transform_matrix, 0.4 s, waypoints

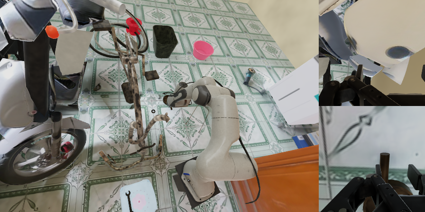R 574 -572 54, -1 0 -100, 21 98 0, 45. L 357 734 829, 46 -1 -89, 3 100 0, 87. Camera 81 -3 1218, 39 -34 -86, -37 -91 19
right matrix: -0.978 0.210 -0.007 0.574 0.210 0.978 0.005 -0.572 0.008 0.003 -1.000 0.054; gripper: 0.045
left matrix: -0.888 0.034 0.460 0.357 0.030 0.999 -0.015 0.734 -0.460 0.001 -0.888 0.829; gripper: 0.087

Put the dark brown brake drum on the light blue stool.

right matrix: -0.979 0.204 -0.002 0.592 0.204 0.979 -0.001 -0.586 0.001 -0.002 -1.000 0.065
